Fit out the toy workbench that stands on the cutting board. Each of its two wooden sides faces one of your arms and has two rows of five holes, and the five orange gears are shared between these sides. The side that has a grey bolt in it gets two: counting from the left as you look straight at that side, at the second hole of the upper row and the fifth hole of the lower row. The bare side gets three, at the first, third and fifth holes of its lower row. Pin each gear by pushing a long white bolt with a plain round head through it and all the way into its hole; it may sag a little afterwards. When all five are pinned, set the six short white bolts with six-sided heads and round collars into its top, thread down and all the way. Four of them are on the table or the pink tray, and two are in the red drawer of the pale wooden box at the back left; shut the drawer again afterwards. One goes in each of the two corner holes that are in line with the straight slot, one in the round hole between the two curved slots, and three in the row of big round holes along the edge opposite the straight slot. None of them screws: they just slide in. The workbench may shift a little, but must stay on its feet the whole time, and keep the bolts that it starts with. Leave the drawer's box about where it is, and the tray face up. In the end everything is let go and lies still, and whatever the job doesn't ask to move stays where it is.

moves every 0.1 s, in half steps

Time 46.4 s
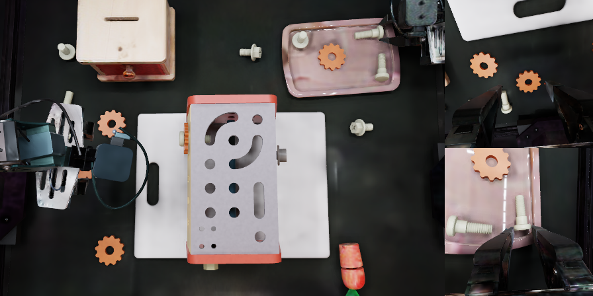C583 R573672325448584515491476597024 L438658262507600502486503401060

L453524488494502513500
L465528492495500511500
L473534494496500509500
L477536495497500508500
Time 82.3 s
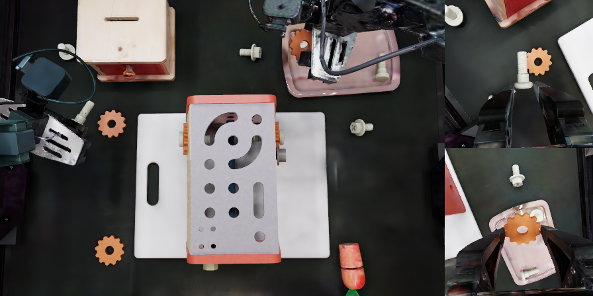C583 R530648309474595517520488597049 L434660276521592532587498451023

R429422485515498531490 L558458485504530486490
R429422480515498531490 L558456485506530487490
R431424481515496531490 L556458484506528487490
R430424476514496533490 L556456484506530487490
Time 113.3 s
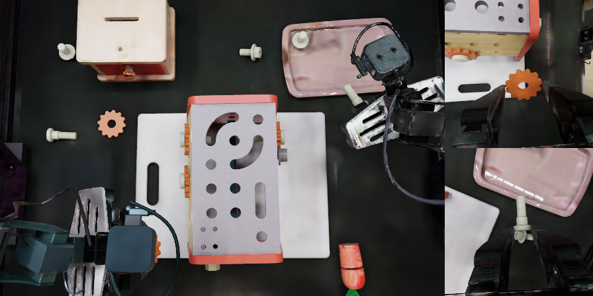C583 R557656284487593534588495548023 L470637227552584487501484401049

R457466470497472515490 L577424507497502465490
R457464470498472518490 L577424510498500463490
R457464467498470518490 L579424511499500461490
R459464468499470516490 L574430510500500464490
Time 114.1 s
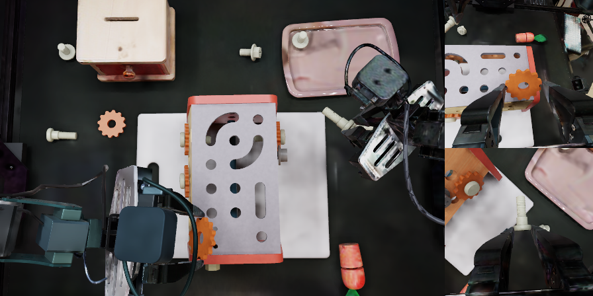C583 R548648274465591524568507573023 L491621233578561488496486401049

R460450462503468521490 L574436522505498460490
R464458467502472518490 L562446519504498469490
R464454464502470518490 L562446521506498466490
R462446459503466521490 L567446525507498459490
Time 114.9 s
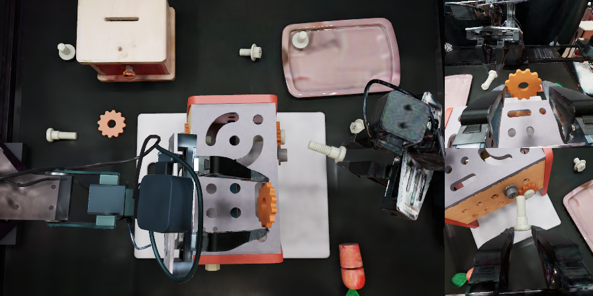C583 R539632260439579509530513594023 L511610244598520496496498400049

R469426452509464530490 L526488526507496467490
R474428452509466530490 L517492518506496476490
R479444467506478520490 L510490507504498486490
R478450471507482519490 L506490499501500491490
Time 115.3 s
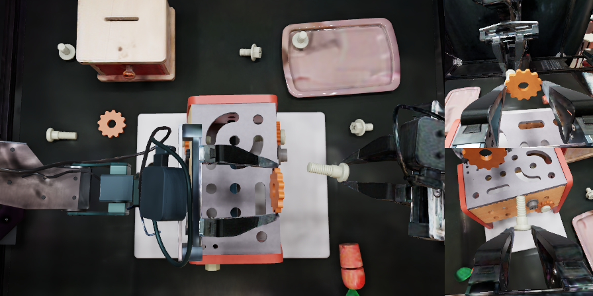C583 R537623254428570501513511599023 L514610248600509499499502400049

R478452471507482519490 L505490496
R479452470507480519490 L504492498
R481462481503486514490 L504492498
R478470486501492510490 L505490496
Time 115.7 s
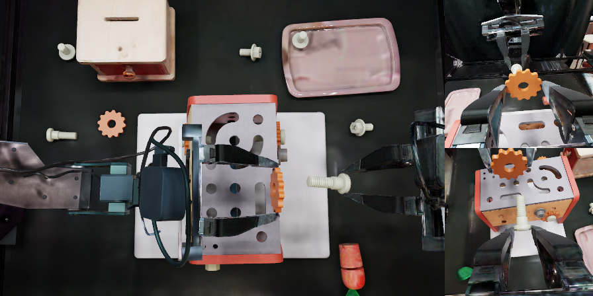C583 R535618251424565497503508600023 L514610248600508499499502400049

R474472488502496508490 L505490496
R472472489502496508490 L502492497
R473476487501494506490 L504492498
R476478489501494506490 L502492497
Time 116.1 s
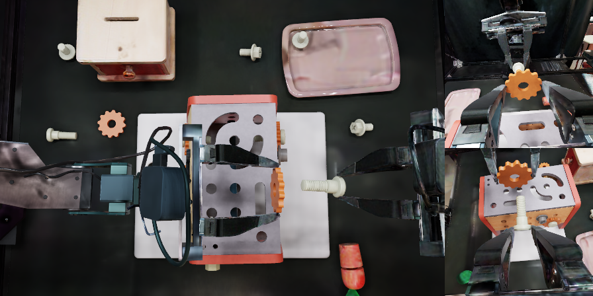C583 R532615250422563496501508600023 L514610248600507499499502400049

R475480491501496506490 L504494498
R474482493
R476482494
R480484494
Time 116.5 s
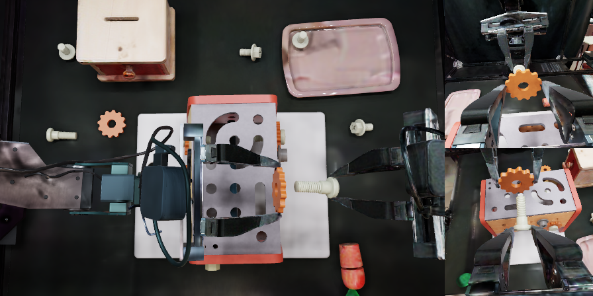C583 R530615249422562496501507600023 L514610248600507499499502400049

R485486493
R488486492
R487486494
R487484494
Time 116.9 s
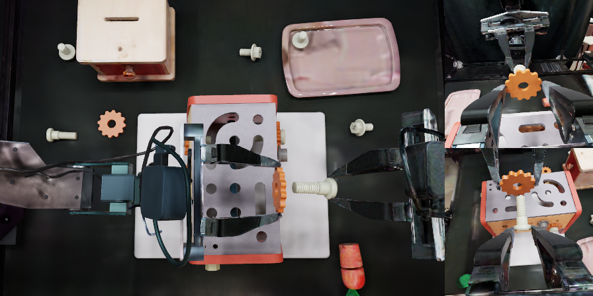C583 R529614249421562496500507600023 L514610248600507499499502400049

R492488495
R495494497
R497496498
hold
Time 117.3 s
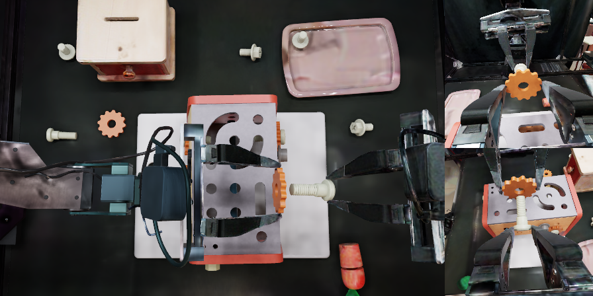C583 R528613248421561495500507600023 L514609248600507499499502400049

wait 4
R496500499503498499490
R492500502504496501490
R487500501504496501490
R486500503
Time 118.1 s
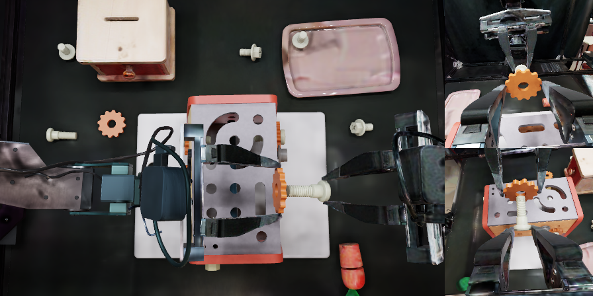C583 R527613248421561495498506600023 L514609248600507499499502400049

R488498504504498501490
R491498503
R492498505
R493500503504498498490
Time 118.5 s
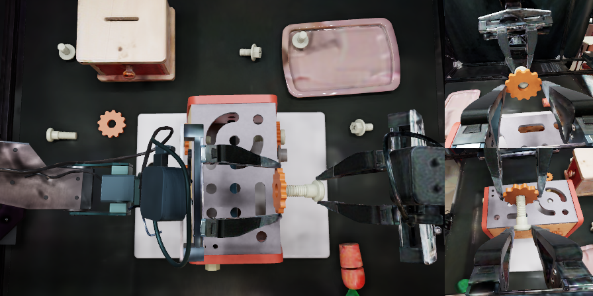C583 R525613248421561495498505600023 L514609248600507499499502400049

R493502503
R493504503
R496504502
R496502502
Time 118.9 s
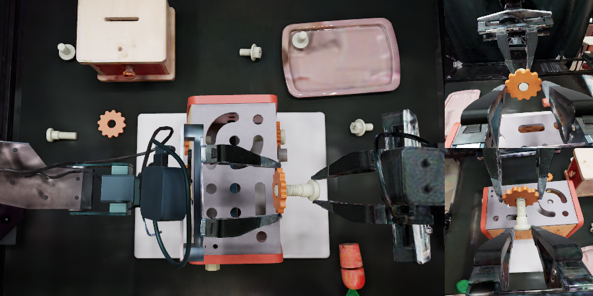C583 R524613249422562495497504600023 L514609248600507499499502400049

R496502502
hold
hold
hold
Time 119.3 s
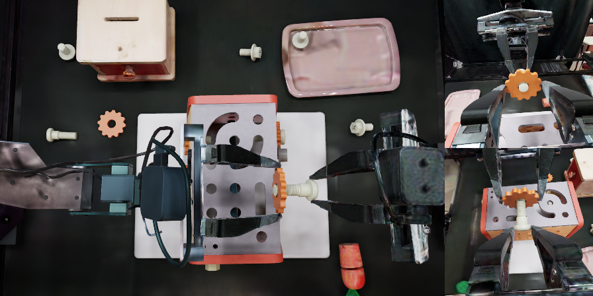C583 R524613249421562495497504600023 L514609248600507499499502400049

hold
R499500502502498497490
R499498502499500494490
R492494502496502488490
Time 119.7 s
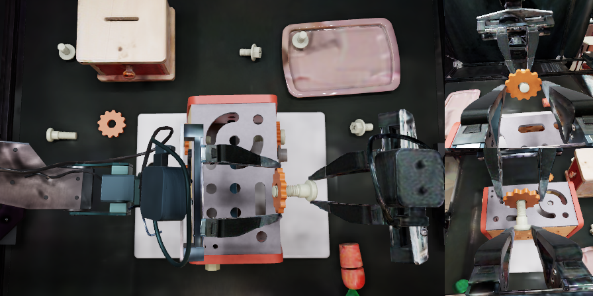C583 R523613248423563495496504600023 L514609248600507499499502400049

R487492501495502482490
R483490501495502478490
R482490502495502478490
R486492503496502483490
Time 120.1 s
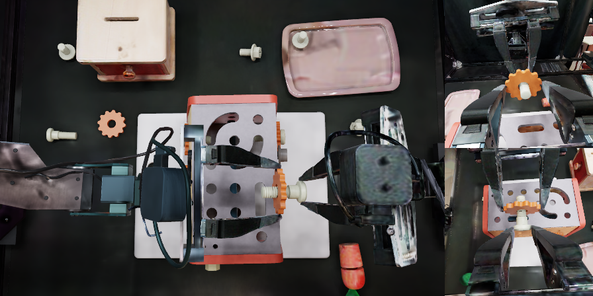C583 R520612248431572493497506600023 L514610248600507499498502400049

R489494502498502489490
R488494504500502493490
R486494503499502494490
R489496502
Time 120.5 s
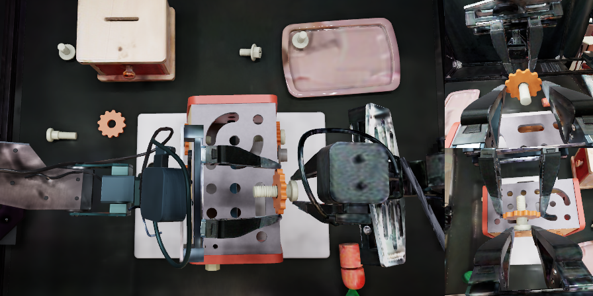C583 R518611248435575493497506600023 L514610248600507499498502400049

R490496501
R492496502
R494496501 L500498500500500500514
L499500502500500500513
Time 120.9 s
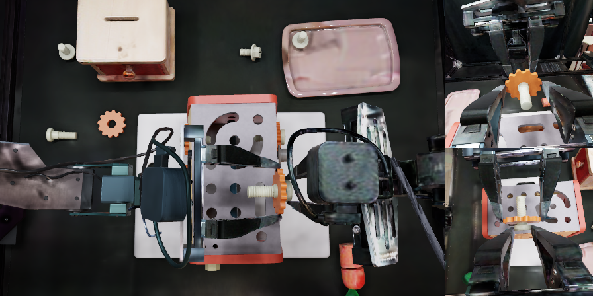C583 R516611248435576493497507600023 L514610247600507499498502400054

L499498502500500500511
R502494501
R502494501
R502496501
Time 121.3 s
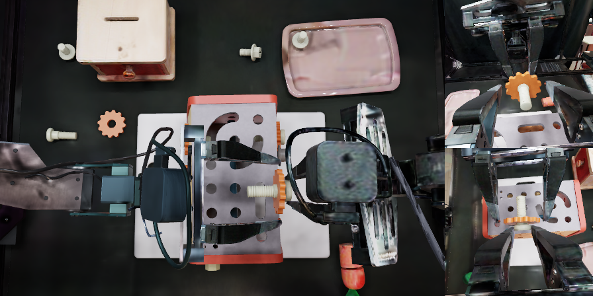C583 R516611248435576493497507600023 L514610247600507498498502400060

R501496503
R501496503
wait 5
L487498498
L474496500
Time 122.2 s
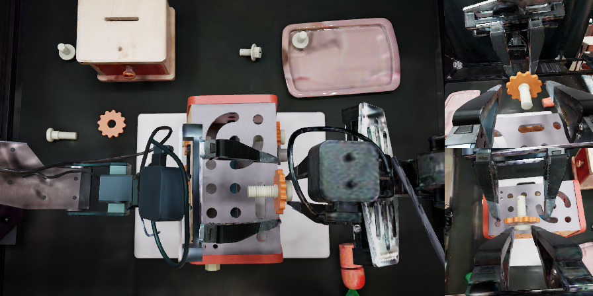C583 R516611248435576493498507600023 L513609248600506499498502400060

R507502500 L446504503499500504500
R513504499 L426512507499498509500
R513508499 L443514506500498507500
R528530497503500495490 L446530517499496516500
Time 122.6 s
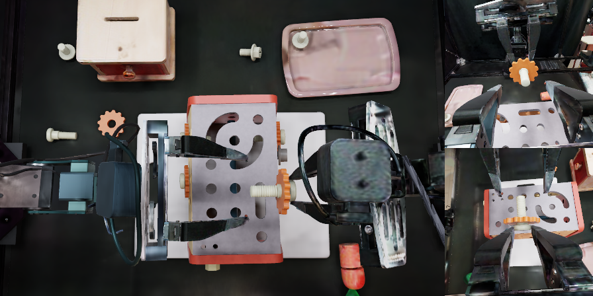C583 R517609248433574493498507600023 L504607249600508499499501400060

R545550496504500493490 L441544528498492525500
R542546494503500495490 L448540528496492524500
R544556491503498495490 L454544527495492526500
R553570489503498495490 L455550528494492527500
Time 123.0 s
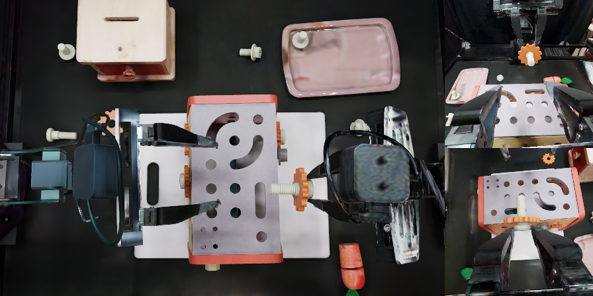C583 R524616249434575496499505600023 L495612254598521504504499400060

R555576488504498493490 L455554533495490530500
R553584489504498493490 L455554533495490530500
R547590490504496493490 L457556529495490530500
R543590492503496495490 L460556529495490530500
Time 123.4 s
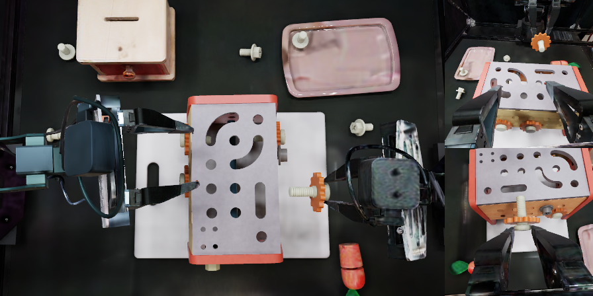C583 R532627248435576497499503600023 L488618259593536509511496401060

R536594492503498495490 L456560531493488533500
R532598492503498495490 L454564534492488535500
R525582490504496493490 L463556528493490529500
R509564489503496492490 L461560527492488531500
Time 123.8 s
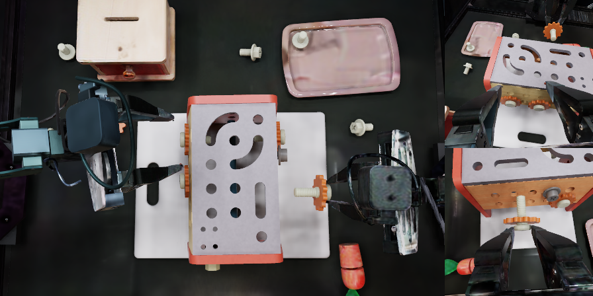C583 R535638248434575498499501600023 L481625265585551513519494402060

R496554488503496492490 L454566530490486537500
R490542489500498493490 L448572536490484541500
R490530489500498493490 L449570538490482541500
R497522491 L448568536488482540500
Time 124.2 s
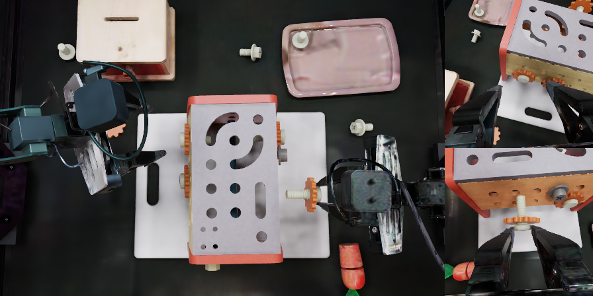C583 R533643247436577498499502600023 L472635271570569517530493405060

R498514492 L448566536488482540500
R500510493 L446566532487482539500
R502508494 L445566529485480541500
R502508494 L440566523484480540500
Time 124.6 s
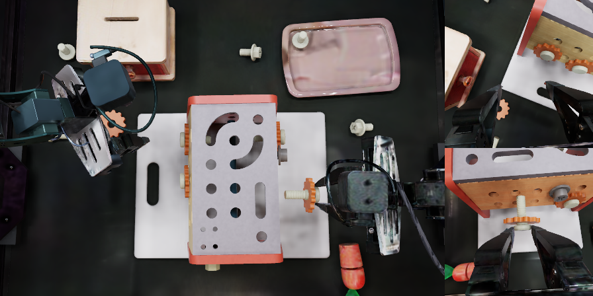C583 R533644247436577498499501600023 L462645276551584518543493410060

R502508494 L436562521485480538500
R503508495 L431560517485480538500
R502504497 L429560514485482538500
R501504498 L452544507490488527500
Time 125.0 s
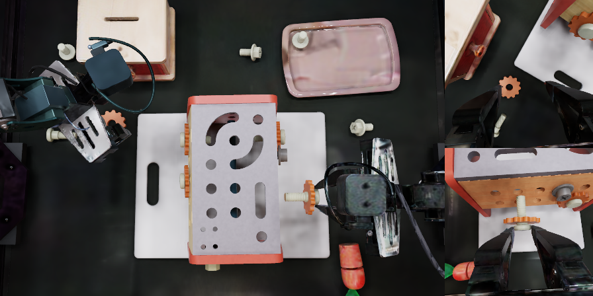C583 R533644246437577498498501600023 L452653279531594515554496416060

L456544502491490525500
L455546499489490524500
L454546501490490522500
L465548499492494519500
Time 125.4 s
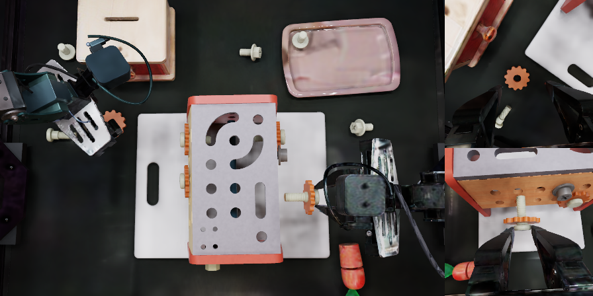C583 R533645246437578498498501600023 L447657280521597513559498420060

L474548495494496513500
L480546494495498511500
L482540495496498509500
L482538495496500509500
